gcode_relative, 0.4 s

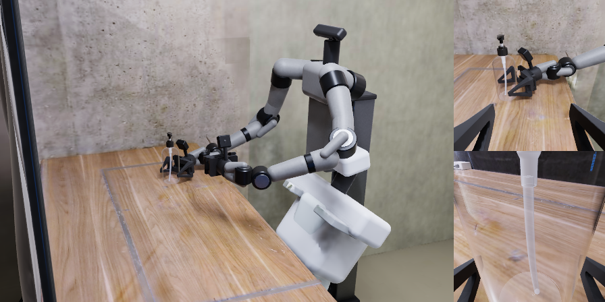R 574 -207 41, 82 57 -10, 57 -82 0, 89. L 478 66 191, 4 -100 -1, -100 -4 -1, 69. Camera 1008 1634 820, -32 -88 -34, -94 35 0

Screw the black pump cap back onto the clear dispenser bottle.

T1 G91 G1 X-7.9 Y-4.5 Z15.0 A0.0 B-0.1 C0.0 S89.9
T2 G91 G1 X0.0 Y0.0 Z0.0 A0.0 B0.0 C0.0 S70.3
